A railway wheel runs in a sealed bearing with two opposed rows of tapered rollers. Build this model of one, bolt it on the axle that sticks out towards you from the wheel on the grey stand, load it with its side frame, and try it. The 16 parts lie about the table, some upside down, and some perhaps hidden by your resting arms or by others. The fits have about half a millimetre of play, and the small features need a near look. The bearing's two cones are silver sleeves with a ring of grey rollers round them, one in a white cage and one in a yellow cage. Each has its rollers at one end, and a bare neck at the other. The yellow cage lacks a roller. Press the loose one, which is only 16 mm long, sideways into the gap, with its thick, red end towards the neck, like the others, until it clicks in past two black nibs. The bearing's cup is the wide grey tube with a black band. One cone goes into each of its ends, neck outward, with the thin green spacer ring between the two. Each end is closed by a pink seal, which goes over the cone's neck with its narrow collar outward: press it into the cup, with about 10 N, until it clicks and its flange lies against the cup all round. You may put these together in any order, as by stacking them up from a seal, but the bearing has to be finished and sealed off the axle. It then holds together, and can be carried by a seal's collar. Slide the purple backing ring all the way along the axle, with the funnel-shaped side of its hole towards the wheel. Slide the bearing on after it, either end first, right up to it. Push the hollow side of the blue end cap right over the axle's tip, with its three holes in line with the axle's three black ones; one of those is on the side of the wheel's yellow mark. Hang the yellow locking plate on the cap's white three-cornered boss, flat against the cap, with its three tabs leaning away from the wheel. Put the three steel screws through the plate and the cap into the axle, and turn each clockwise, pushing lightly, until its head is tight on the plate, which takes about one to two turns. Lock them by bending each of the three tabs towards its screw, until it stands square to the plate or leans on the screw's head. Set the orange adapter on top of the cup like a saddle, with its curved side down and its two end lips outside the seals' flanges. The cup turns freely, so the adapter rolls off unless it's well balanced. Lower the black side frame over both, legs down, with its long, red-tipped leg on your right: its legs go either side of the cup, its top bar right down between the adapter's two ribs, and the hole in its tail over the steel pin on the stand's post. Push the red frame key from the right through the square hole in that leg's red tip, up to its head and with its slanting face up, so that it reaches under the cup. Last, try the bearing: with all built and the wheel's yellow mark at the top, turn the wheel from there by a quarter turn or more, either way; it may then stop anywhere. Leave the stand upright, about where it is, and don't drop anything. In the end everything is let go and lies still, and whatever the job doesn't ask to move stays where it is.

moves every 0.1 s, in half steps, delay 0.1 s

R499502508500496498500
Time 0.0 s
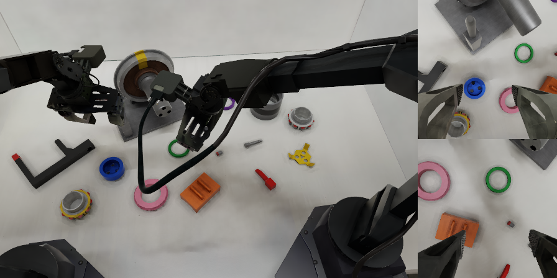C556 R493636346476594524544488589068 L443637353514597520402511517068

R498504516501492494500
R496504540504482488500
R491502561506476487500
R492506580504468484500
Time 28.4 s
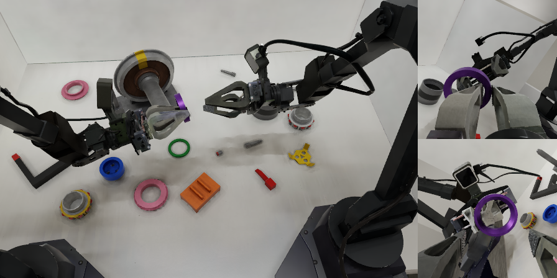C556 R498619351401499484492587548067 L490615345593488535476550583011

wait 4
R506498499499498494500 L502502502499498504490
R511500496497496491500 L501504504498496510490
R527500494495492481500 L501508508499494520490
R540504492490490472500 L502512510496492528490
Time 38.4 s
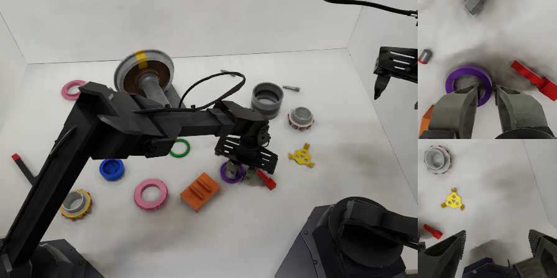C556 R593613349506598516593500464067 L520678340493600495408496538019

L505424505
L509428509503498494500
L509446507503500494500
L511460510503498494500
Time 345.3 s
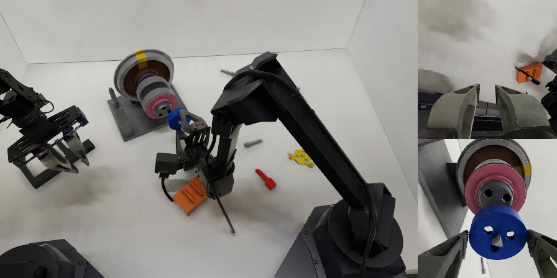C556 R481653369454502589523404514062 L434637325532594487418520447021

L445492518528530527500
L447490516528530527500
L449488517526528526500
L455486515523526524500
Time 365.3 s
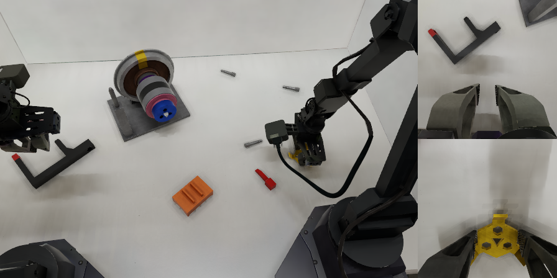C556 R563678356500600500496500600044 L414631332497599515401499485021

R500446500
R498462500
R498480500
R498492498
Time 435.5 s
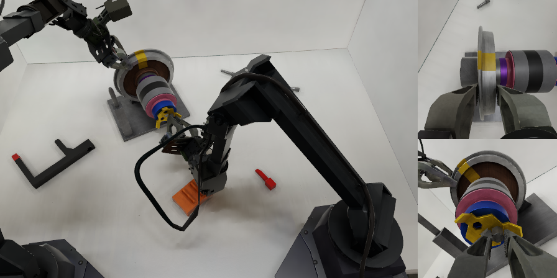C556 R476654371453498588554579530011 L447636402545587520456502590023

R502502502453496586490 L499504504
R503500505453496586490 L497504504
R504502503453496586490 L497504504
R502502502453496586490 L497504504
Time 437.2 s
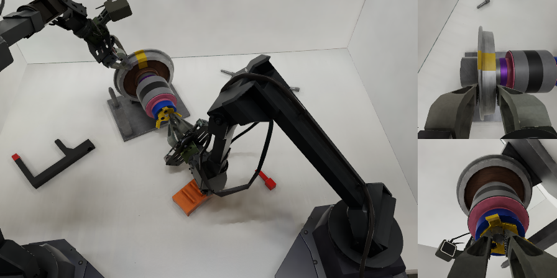C556 R475653371453499588436569467011 L447636402545587520456502590023

L497502504
L497504504
L495504503
L497504504
L497502504
L498504502
L497504504
L497504504
R502502500 L497504504
R500502500500500498514
R502502500500500498509 L499504504
R502500500500500500505 L497504504
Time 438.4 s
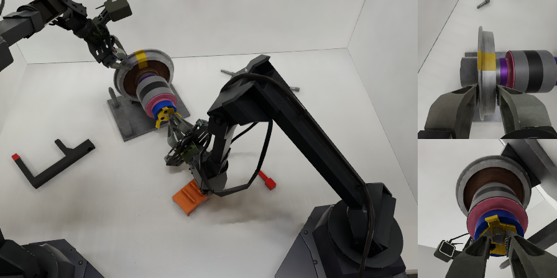C556 R476654371453500588437570467017 L447636402545587520456502590023

R498494498 L497504504
R499494496 L499502504
R499494496 L497502504
R499494492 L497504504
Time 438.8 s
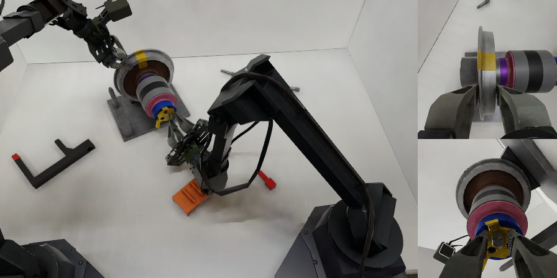C556 R476654372453500588437570467020 L447636402545587520456502590023

R504496486 L495504503
R505496483 L499504504
R503496478 L497504504
R505496481 L497504504
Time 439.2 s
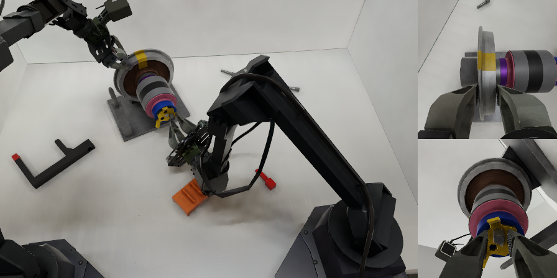C556 R477654370454499589437570467020 L447636402545587520456502590023

R502496486 L499502504
R501496492 L497504504
R499496494 L497502504
R499496494 L497502504
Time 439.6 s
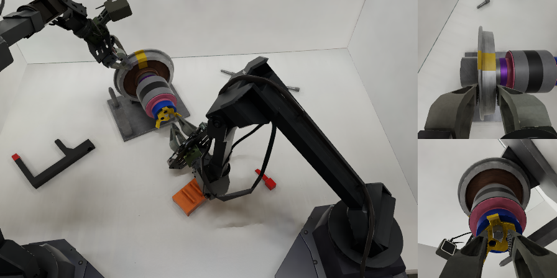C556 R477654369454499589437570468020 L447636402545587520456502590023

R499496494 L495504503
R499496494
R499496496 L495504503
R498494498 L497504504
R498496500 L497502504
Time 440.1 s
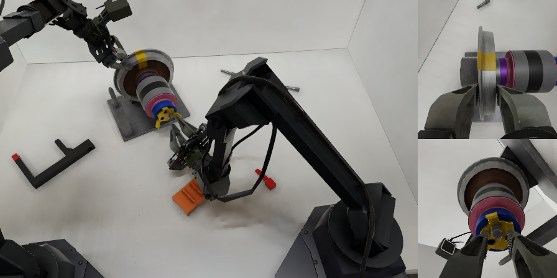C556 R477654368453500588437570467020 L447636402545587520456502590023

R498494500 L497502504
R498496500 L497502504
L497502504
L499502504
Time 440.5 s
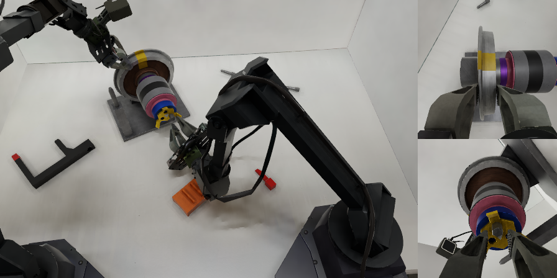C556 R477654368453499588437570467020 L447636402545587520456502590023

L497504504
R500500500520502463500 L497504504
R500500500540504423500 L497502504
R500500502551504403500 L497504504
R500500500554504399500 L495504503
R500502500554504397500 L499502504
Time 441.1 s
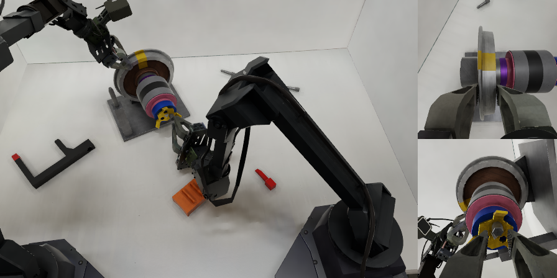C556 R477653368453499588484599493020 L447636402545587520456502590023

R502502502554504397500 L497504504
R502502502554504399500 L497504504
R502502502552504399500 L497502504
R502500500554504397500 L500504502
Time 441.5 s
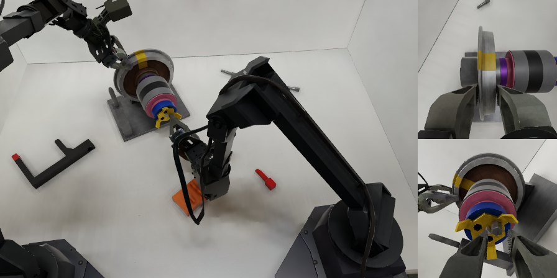C556 R477654368453498588541588524020 L447636402545587520456502590023

R502500502554504399500 L497504504
R502502500554504399500 L495504503
R502502502552506399500 L497504504
R502502500552504399500 L497504504
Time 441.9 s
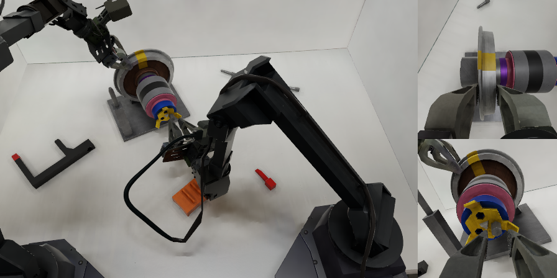C556 R478654368453498588584531545020 L447636402545587520456502590023

R500500500552504399500 L495504503
R500502500554504399500 L499502504
R498502500554504399500 L497504504
R500502500552504401500
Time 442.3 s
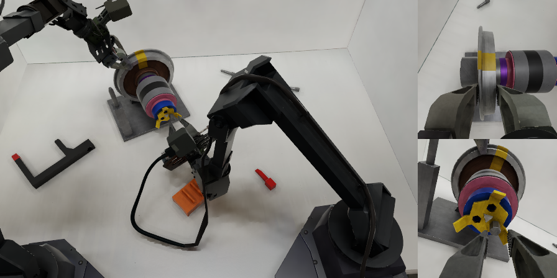C556 R478653369453498588580457542020 L447636402545587520456502590023

R500504500552504401500 L499502504
R500504502552504401500 L497502504
R500504500552504401500
R500504500551504403500
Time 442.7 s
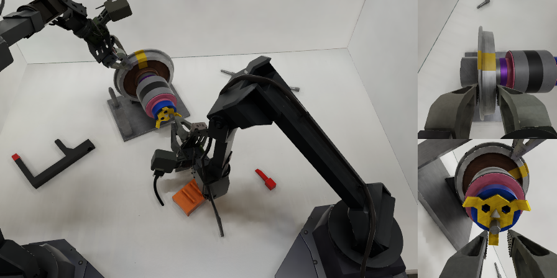C556 R478653368453499588531406516020 L447636402545587520456502590023

R500506500551504403500 L497504504
R497506506531502440500 L495504503
R495510509512502477500 L497504504
R492508515 L495504503
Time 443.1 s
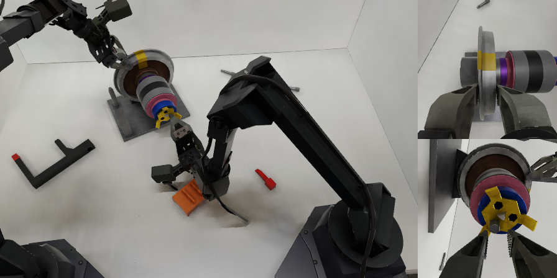C556 R478652368452499588482402489020 L447636402545587520456502590023

R491510519 L495504503
R495512517 L495504503
R500512516 L497504504
R500512512 L495504503
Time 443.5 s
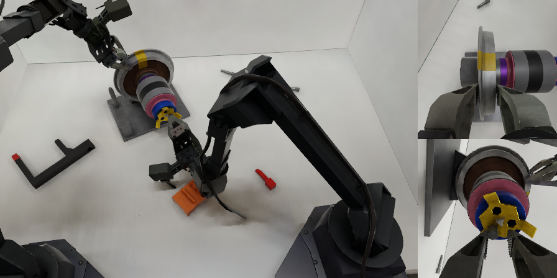C556 R476652369452498588482402488020 L447636402545587520456502590023

R502512510
R501510508 L495504503
R502510510 L499504504
R502508510 L499504504
R503508509 L499502504
R503508509 L497502504
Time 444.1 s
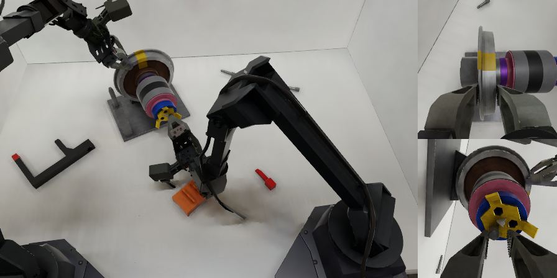C556 R476652370452498588482402488018 L447636402545587520456502590023

R503506509 L497504504
R503508509
R503506509
R503506509 L497504504
R503508509 L497502504
R503508509 L497504504
R503506509 L499504504
R501506508 L497502504
R503508509 L497504504
R503508509 L497502504
R503506509 L497504504
R503506509498502500482 L499502504
R503506509498502500482 L497504504
R501504508500502502493 L499504504
R502504510 L498504502
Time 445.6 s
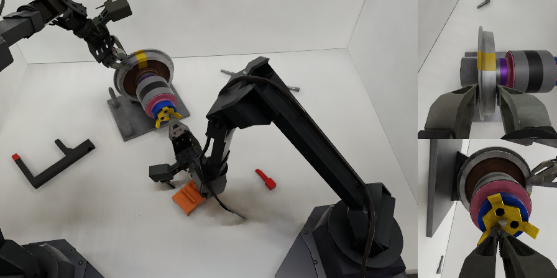C556 R476653369452499588481402488000 L447636402545587520456502590023

R502504510
R502504510 L499504504
R502502510 L497502504
R502504512
R502504512483500532500
R502504512466500564500 L499504504
R502502512455498580500 L499504504
R504502513455498584500 L497502504
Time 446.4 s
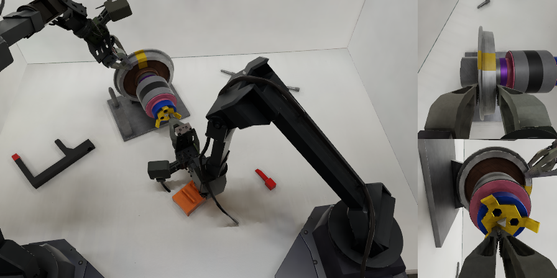C556 R476653369452498587506400501000 L447636402545587520456502590023

R504500513455500586500
R504500511455500586500 L497502504
R506500515472502554500 L497504504
R506500515488502523500 L497504504
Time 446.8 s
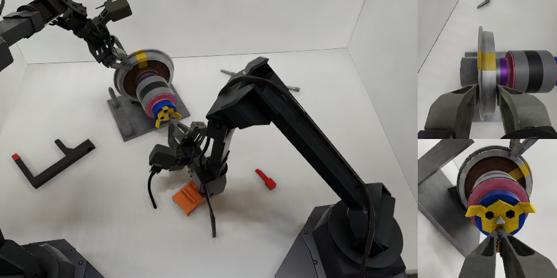C556 R475654369451498587555422530000 L447636402545587520456502590023

R504500515480502537500 L497504504
R506500515466500566500
R506498515457500582500
R506500515455500584500 L499504504
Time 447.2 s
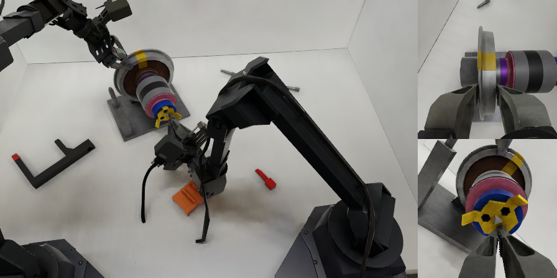C556 R475654369451498587573445540000 L447636402545587520456502590023

R506498515455500586500 L497504504
R506498515455500584500 L499504504
R507496517472502552500 L497504504
R509496518488504523500 L497502504
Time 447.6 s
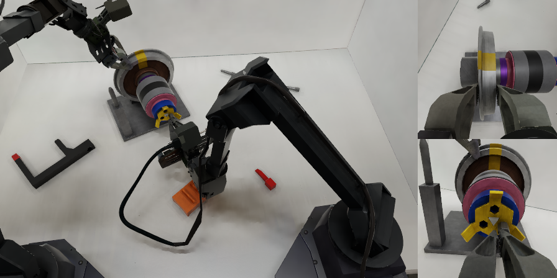C556 R475654369451499587587500549000 L447636402545587520456502590023

R510496516499504506500 L499504504
R510496516 L497504504
R509494518 L499504504
R509496518 L497504504
R509496518 L499502504
R509496518
R509496518
R509496518 L499504504
R512496516 L497504504
R509496518 L497502504
R509496518 L497502504
R512496516
R509496518 L497504504
R510494516 L497504504
R509496518 L497502504
R509496518 L500504502
R509496518 L497504504
R509496518 L497502504
R510494516 L497504504
R509494518499506504500 L497502504
R509496518
R509494518 L499504504
R510494516 L497502504
R506496511 L498502502
R503498505
R503498505 L497504504
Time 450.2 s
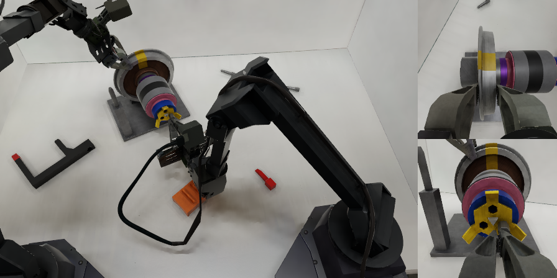C556 R475654369451499587587506549000 L447636402545587520456502590023

R506500499 L497504504
R505502493 L496504501
R506502487 L497504504
R504504484
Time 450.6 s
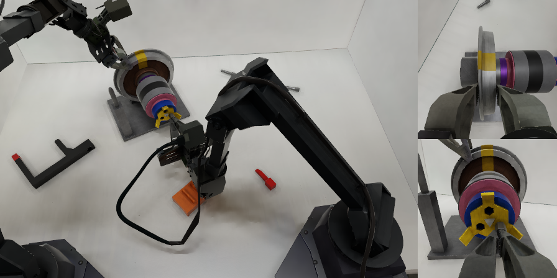C556 R476654370454498589588507546000 L447636402545587520456502590023

R502506484500498498519 L497502504
R502508486498498498519
R503508490498498498513 L498504502
R503508490 L497504504
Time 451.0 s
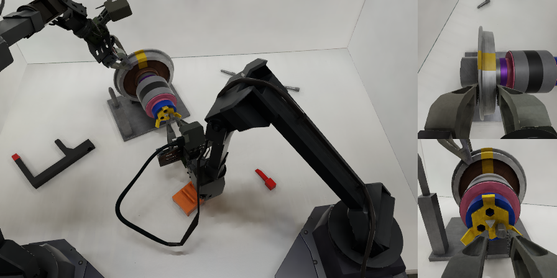C556 R476653369454497589589507546019 L447636402545587520456502590023

R503508490 L497504504
R501506492 L497504504
R499506494 L499504504
R501502496 L497502504
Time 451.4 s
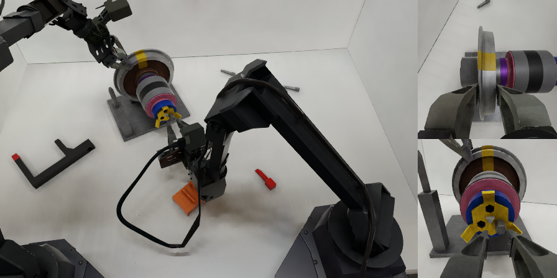C556 R476654368454498589588507546019 L447636402545587520456502590023

L499504504
L497504504
L498502502
L497502504
L497504504
hold
L497504504
L498504502
L499504504
L497504504
L497502504
L497502504
hold
L497502504
L497504504
L497504504
L497502504
L497504504
R500500502522502459500 L497504504
R500500502545504418500
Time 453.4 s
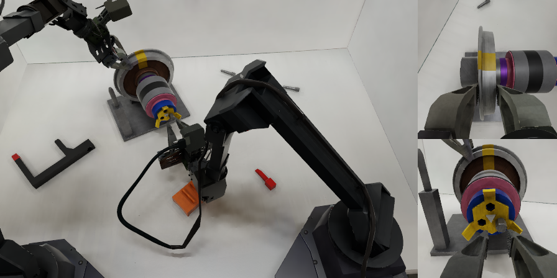C556 R476654368453498588588503547019 L447636402545587520456502590023

R500502500554504395500 L497504504
R500500500557504391500 L497504504
R500500500557504391500 L496504501
R498500500557504391500
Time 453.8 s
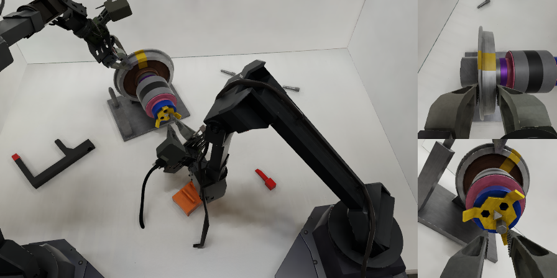C556 R477654368453498588567434534019 L447636402545587520456502590023

R498500498557504391500 L497504504
R498500500557504391500
R496500499557504393500
R496500497557504393500 L499504504
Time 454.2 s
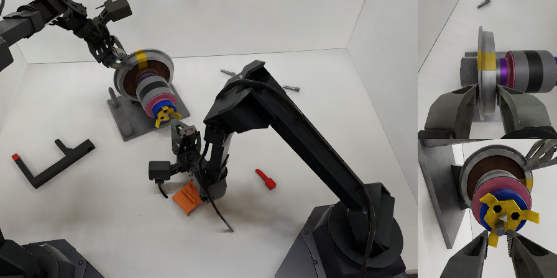C556 R477654368453499588503400500019 L447636402545587520456502590023

R498498502534502434500 L499502504
R503494505512502475500 L497504504
R500492510 L497504504
R500492516
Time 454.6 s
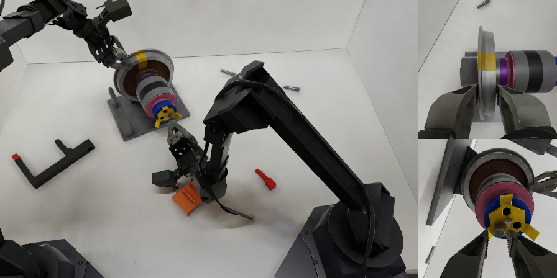C556 R477654367453500588466408481019 L447636402545587520456502590023

R497488520 L499504504
R493486519 L497504504
R491484519 L497504504
R490484515 L497504504
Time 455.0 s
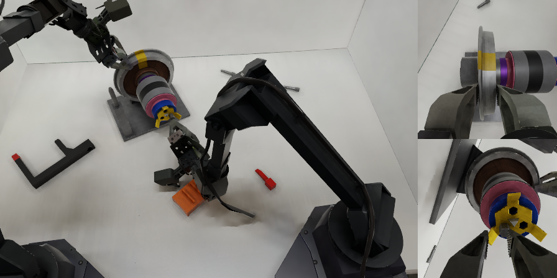C556 R477655369453502588464408482019 L447636402545587520456502590023

R490482513 L497502504
R491482509 L498504502
R493484509
R493484509 L497504504
R491482509 L497504504
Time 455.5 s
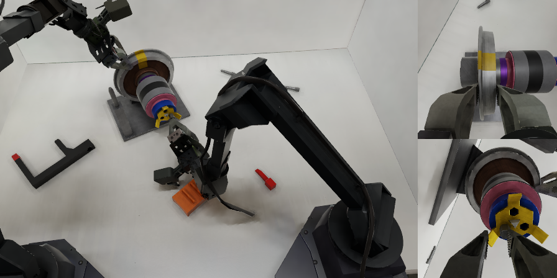C556 R477655370453501588464408482019 L447636402545587520456502590023

R493484507 L497502504
R495486507 L497504504
R493486505 L497504504
R493486505 L497504504
R495488505
R493488505 L497504504
R493488505 L497504504
R493488505 L499504504
R493486505 L499504504
R493486505 L497504504
R493486505 L497504504
R493488505 L497504504
R493488505
R493488505 L497504504
R493486505 L497504504
R493488505
R495488505 L497504504
R493486505 L500504502
R495486507 L497502504
R493488505 L499504504
R493488505 L500502502
R493488505502500502482 L499504504
R493486505501500504482 L497504504
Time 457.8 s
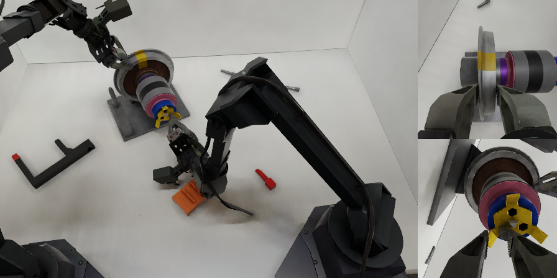C556 R477654370453501588465408482013 L447636402545587520456502590023

R495492505502500502493
R499498508 L497502504
R501498508 L497502504
R501498508
R500498510 L498504502
R500498510
R498498510483500534500 L499504504
R498496510468500566500 L497504504
